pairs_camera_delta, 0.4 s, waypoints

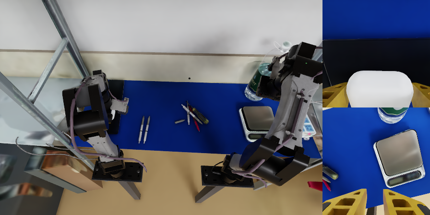R 386 -51 697, 12 16 98, 95 26 -16, 16. L -250 30 915, -1 52 85, -3 85 -52, 61. Camera 828, -1 -54 -84

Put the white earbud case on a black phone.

R: position x=+0 y=+0 z=-1 rotation rx=-0.2 ry=+0.5 rz=+0.1 grip=-1 | L: position x=+2 y=+13 z=+7 rotation rx=-2.5 ry=+0.5 rz=-0.8 grip=-5
